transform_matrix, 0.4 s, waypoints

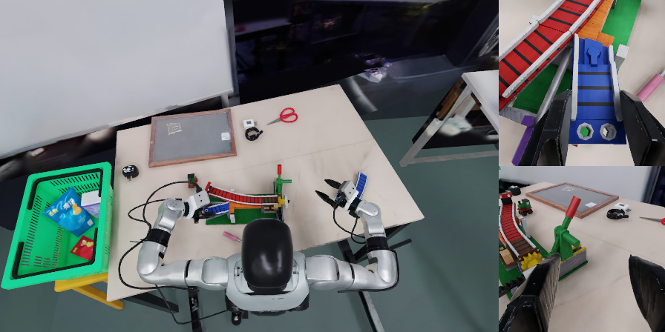R 302 -206 175, 65 74 -17, 75 -66 0, 54. L 250 188 108, 24 -69 -68, -93 -35 3, 35. Camera -153 31 1095, 51 2 -86, -1 -100 -2
right matrix: 0.119 0.753 0.648 0.302 0.128 -0.659 0.741 -0.206 0.985 -0.005 -0.175 0.175; gripper: 0.054
left matrix: 0.259 -0.935 0.244 0.250 -0.627 -0.354 -0.694 0.188 0.735 0.027 -0.678 0.108; gripper: 0.035

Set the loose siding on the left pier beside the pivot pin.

right matrix: 0.119 0.752 0.648 0.302 0.128 -0.659 0.741 -0.206 0.985 -0.006 -0.175 0.175; gripper: 0.055
left matrix: 0.224 -0.938 0.265 0.250 -0.546 -0.346 -0.763 0.189 0.807 0.027 -0.589 0.103; gripper: 0.000
